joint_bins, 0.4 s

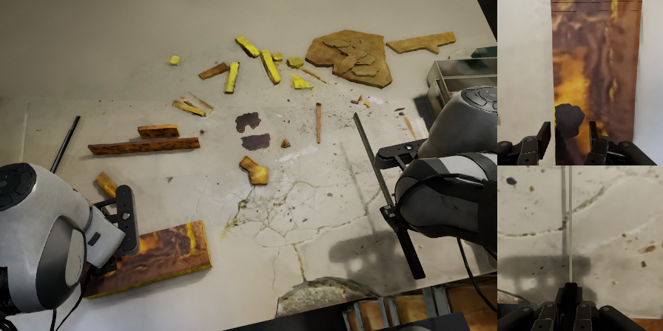R joints -2 -21 -3 -169 -3 135 -5, 265 -332 97, -20 0 -98, 4 -100 0, 17. L joints 4 -10 -10 -167 -2 157 83, 341 276 71, 0 0 -100, -100 -6 0, 48. Camera 147 21 772, 43 -8 -90, -19 -98 0

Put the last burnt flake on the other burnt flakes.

128 128 128 128 128 128 128 1 130 141 127 129 133 140 125 135
